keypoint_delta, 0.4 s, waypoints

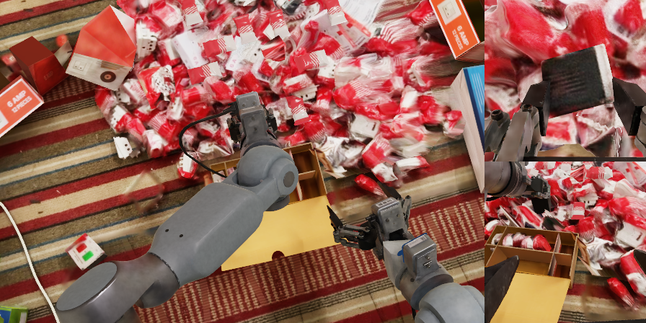R 196 1100 232, -35 58 73, 91 1 42, 101. L 11 1239 442, -11 75 66, 97 -6 23, 47. Camera 1328, 0 97 26, 100 0 0

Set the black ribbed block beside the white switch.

L435450463461501492549496513
